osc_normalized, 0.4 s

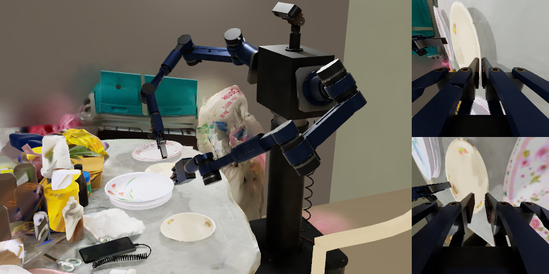R 440 -219 56, -3 67 -74, -9 -74 -66, 17. L 459 -22 25, 13 -80 -59, -1 59 -81, 3. Camera 935 1678 851, -32 -88 -34, -94 34 0

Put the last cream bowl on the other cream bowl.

[0.000, 0.000, 0.000, 0.000, 0.000, 0.000, 0.51, -0.006, 0.009, 0.001, -0.003, 0.007, -0.004, 1.00]
